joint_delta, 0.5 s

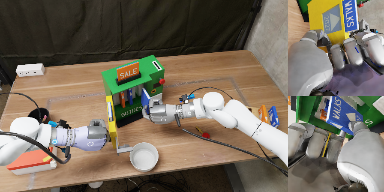R joints -27 -47 -45 -101 -142 15 -40, 580 -25 132, 92 31 -25, 30 -95 -10, 9, tips -57 -151 226, -55 -168 227, -30 -142 132, -9 -145 129, 10 -152 121. L joints -67 74 160 -109 109 12 45, 480 176 163, 83 -27 -48, -31 -95 0, 0, tips -46 170 207, -49 176 211, -24 157 120, -4 160 116, 15 165 107. Camera 35 94 876, 62 -11 -77, -18 -98 0

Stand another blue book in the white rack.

R550529479543481515473491i500500500r500500500 L500501504502501496502500t500499501i500500500r500500500l500500500
